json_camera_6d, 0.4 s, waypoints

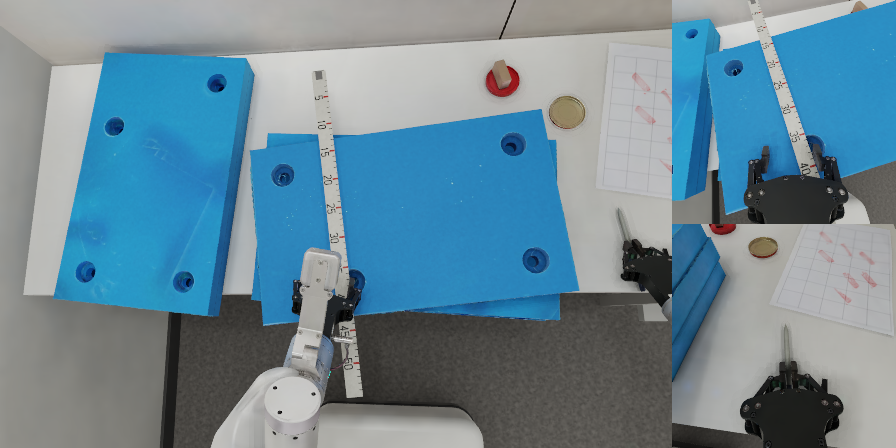R 524 42 837, -5 -60 80, 98 -18 -8, 8. L -12 94 732, 14 -48 86, 99 13 -9, 62. Camera 894, -11 -19 -98
{"right": {"position": [0.524, 0.042, 0.837], "rotation": [-0.194, -0.781, -0.593, 0.980, -0.183, -0.080], "gripper": 0.008}, "left": {"position": [-0.012, 0.094, 0.732], "rotation": [0.068, -0.866, -0.496, 0.988, 0.127, -0.086], "gripper": 0.062}}

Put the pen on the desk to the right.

{"right": {"position": [0.521, 0.036, 0.836], "rotation": [-0.189, -0.774, -0.604, 0.981, -0.182, -0.075], "gripper": 0.029}, "left": {"position": [-0.038, 0.102, 0.731], "rotation": [0.280, -0.833, -0.477, 0.931, 0.357, -0.077], "gripper": 0.062}}
